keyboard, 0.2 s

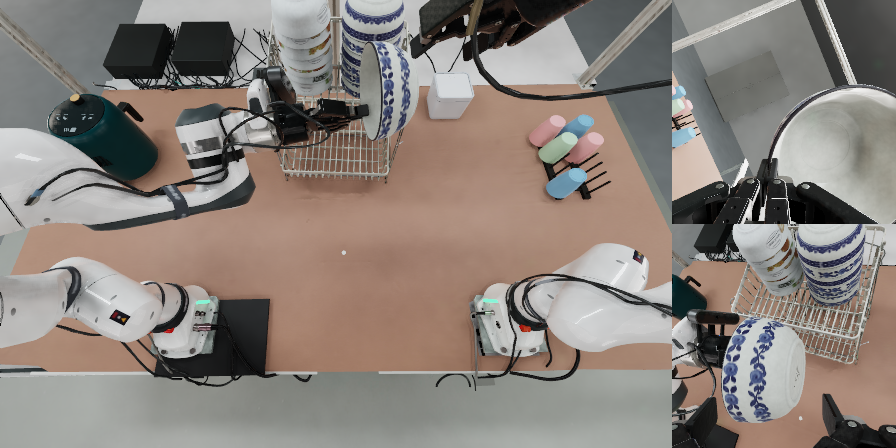R 133 246 336, -41 83 38, 90 30 32, 89. L 47 409 395, 99 -13 9, -8 -91 -40, 5. Camera 936, -1 93 36, 100 2 0

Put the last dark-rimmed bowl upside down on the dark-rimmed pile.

L> d8 r3 l1 x5
